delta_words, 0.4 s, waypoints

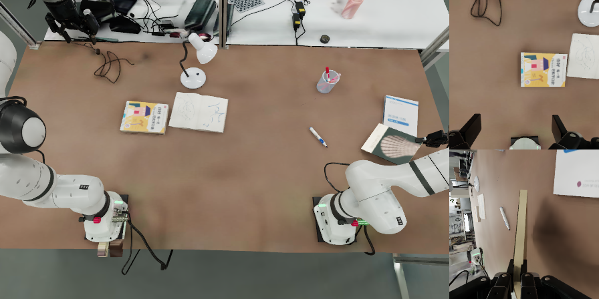R 924 1074 475, -86 50 9, 49 87 -9, 11. L -501 723 700, 1 100 -9, 100 -1 -6, 89. Camera 1216, 2 93 37, 100 -2 0

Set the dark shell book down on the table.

R right 4 down 47 near 1 tipaway 2 ccw 3 tipright 3 open 14
